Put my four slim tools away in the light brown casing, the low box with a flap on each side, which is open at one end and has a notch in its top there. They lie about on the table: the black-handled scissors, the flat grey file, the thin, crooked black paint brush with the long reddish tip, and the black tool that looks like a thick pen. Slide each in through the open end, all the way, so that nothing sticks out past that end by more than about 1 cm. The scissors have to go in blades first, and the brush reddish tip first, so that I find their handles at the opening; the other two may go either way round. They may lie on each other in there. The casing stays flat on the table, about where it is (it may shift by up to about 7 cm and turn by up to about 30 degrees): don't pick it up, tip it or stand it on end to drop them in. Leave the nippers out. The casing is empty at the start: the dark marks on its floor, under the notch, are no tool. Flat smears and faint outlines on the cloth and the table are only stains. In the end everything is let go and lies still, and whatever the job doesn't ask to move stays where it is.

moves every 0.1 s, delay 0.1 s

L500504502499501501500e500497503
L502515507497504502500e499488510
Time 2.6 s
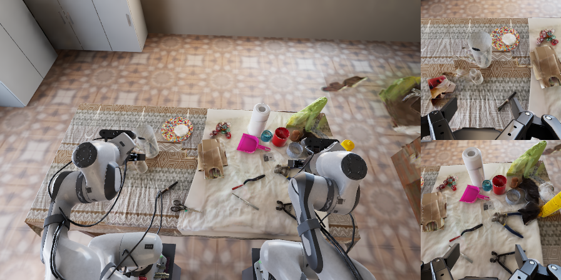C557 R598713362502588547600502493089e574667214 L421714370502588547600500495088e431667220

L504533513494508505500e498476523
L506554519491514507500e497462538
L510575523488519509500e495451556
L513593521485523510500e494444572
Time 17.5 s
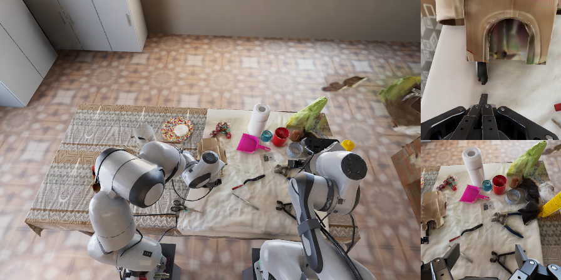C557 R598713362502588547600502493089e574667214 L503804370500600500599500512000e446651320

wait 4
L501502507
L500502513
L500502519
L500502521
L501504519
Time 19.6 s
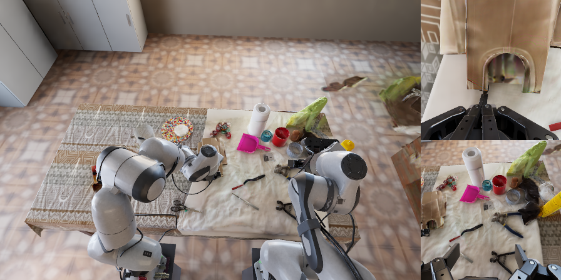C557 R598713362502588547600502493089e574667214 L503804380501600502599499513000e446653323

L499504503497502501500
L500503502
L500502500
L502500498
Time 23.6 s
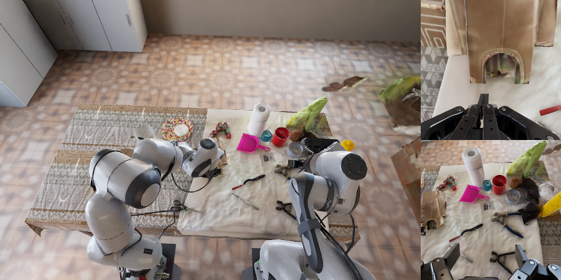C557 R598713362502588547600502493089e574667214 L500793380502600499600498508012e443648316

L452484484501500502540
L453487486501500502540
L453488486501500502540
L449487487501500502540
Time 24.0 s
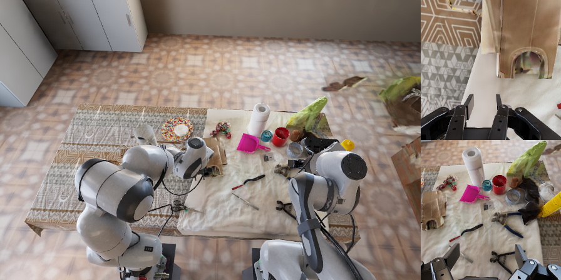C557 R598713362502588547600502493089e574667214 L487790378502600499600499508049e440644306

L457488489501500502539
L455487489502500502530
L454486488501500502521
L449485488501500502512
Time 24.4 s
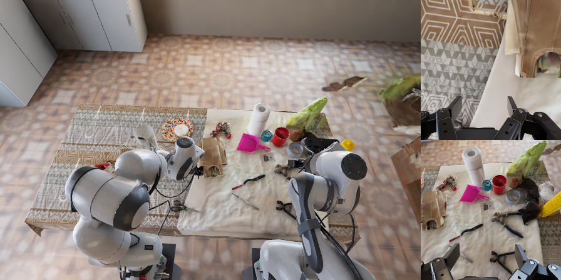C557 R598713362502588547600502493089e574667214 L476788378502600499600499508085e439642300

L457487488
L456487488
L455487487
L450486487
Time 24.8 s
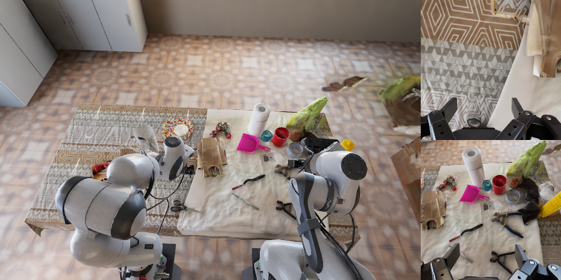C557 R598713362502588547600502493089e574667214 L464785377501600499600499508088e437641294

L459488488
L458488487
L457488487
L452487487
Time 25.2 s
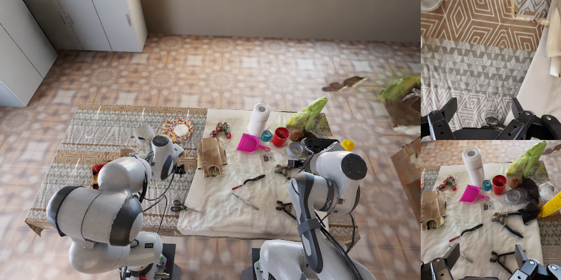C557 R598713362502588547600502493089e574667214 L452782377501600500600499508088e436640288

L461489487
L460489487
L459488486
L454488486
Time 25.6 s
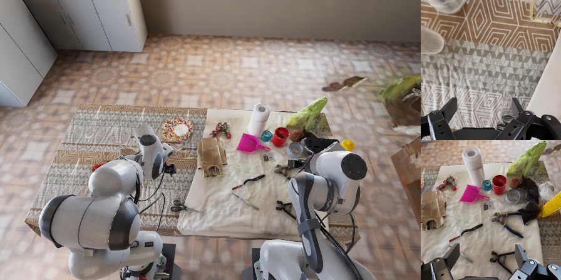C557 R598713362502588547600502493089e574667214 L440780376501600500600499508088e434639284

L462489487
L461489487
L459489487
L453488487
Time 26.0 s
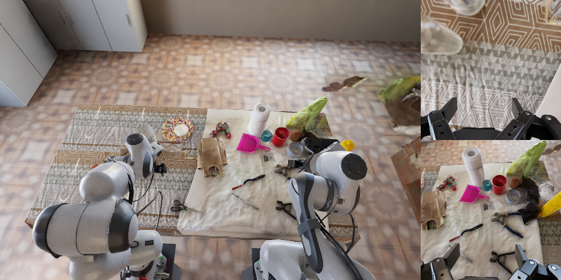C557 R598713362502588547600502493089e574667214 L428777376502600500600498509088e433639281

L461490487
L462491487
L466491488
L467491488
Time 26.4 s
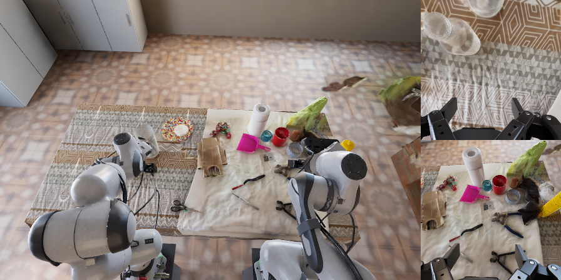C557 R598713362502588547600502493089e574667214 L417775375502600501600498509088e432639279

L470491489
L474491490
L482493492
L485493492
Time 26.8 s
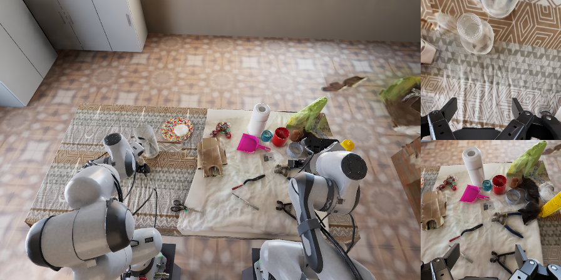C557 R598713362502588547600502493089e574667214 L410774374501600501600498509088e432639279

L487494492
L486494492
L486494492
L485494492
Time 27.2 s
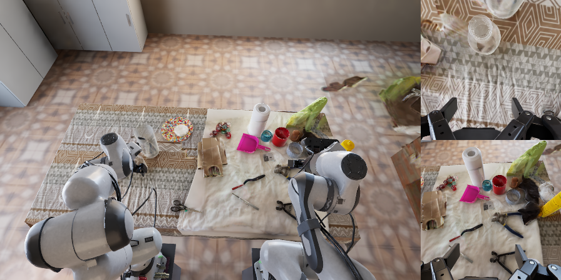C557 R598713362502588547600502493089e574667214 L407773374501600501600499509088e431639278

L486494492
L488495492
L491495493
L494496493
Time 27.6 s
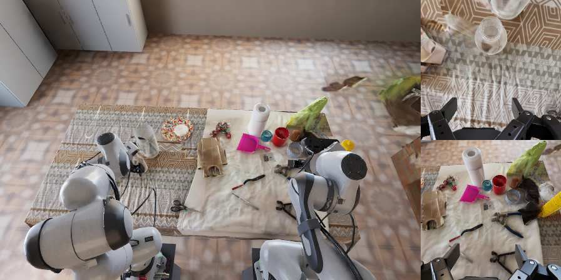C557 R598713362502588547600502493089e574667214 L404773373501600501600499509088e431639278

L495496493
L495497492
L495497492
L496497494
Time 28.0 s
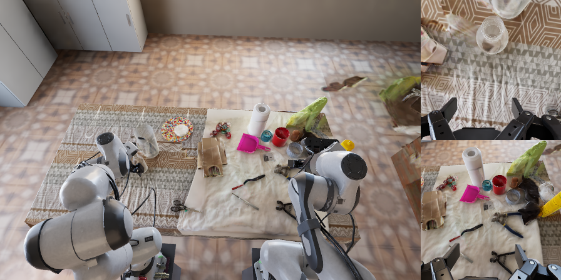C557 R598713362502588547600502493089e574667214 L404773373501600500600499508088e431639278

L498497495
L500498497
L501500498
L501501498
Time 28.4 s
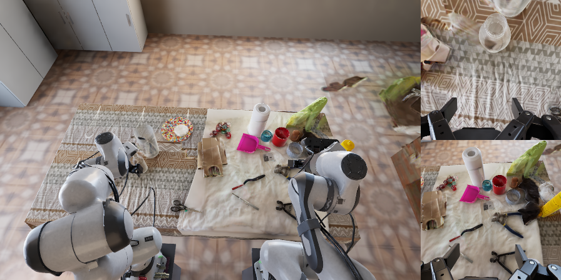C557 R598713362502588547600502493089e574667214 L403771372500600500600500508088e432639277

L501502498
L501502499
hold
hold
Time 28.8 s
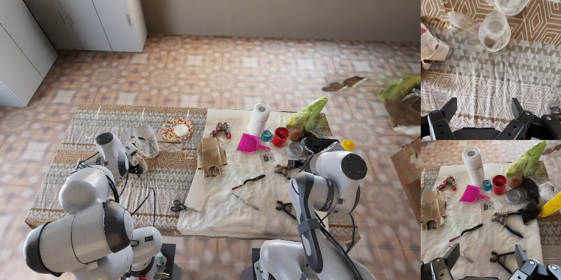C557 R598713362502588547600502493089e574667214 L403772371500600499600500508088e432639277

hold
hold
R498504502499498500500e501497502
R492517507497494499500e505489510
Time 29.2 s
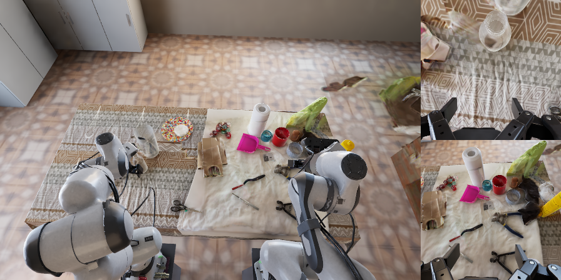C557 R598713362502588547600502493089e575666214 L403772371500600499600500508088e432639277

R483536513494487498500e511477521
R471559518490479497500e518464536
R461580520487472497500e522453553
R453598517484467497500e523446570
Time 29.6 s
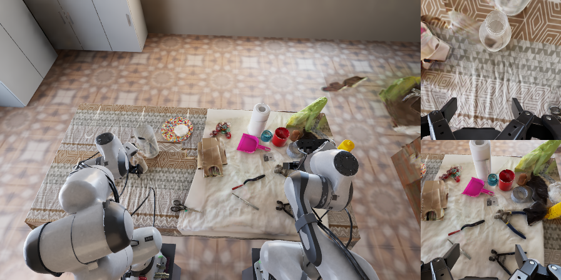C557 R592725365497592540599499510089e578660221 L403772371500600499600500508088e432639277

R449611508482464496500e520443585
R449618496481462496500e515446597
R452620482480461496500e509453605
R458616469481461496500e502462608
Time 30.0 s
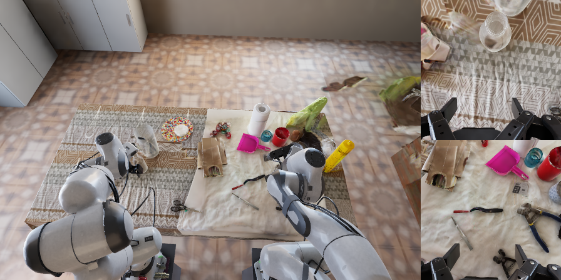C557 R577759364490598519588500547089e583647242 L403772372500600500600500508088e432639277

R466608459482463496500e495473605
R474595454484466497500e489483597
R482580454486471497500e486491585
R489561460489476498500e485497568
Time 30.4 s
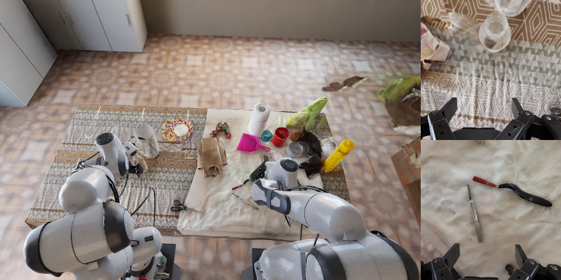C557 R568788349491600497566508574089e583640267 L403772372500600500600500508088e432639277

R494541472493484499500e488500548
R496523486497491500500e492501528
R497510496500495500500
R497503500
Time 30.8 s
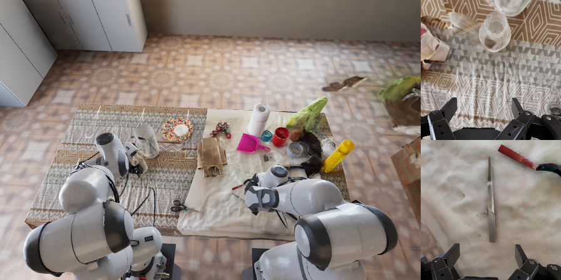C557 R567799342494599489556513582089e580639281 L403772372500600500600500508088e432639277

R497500502
R497499502
R498499502
R498499501
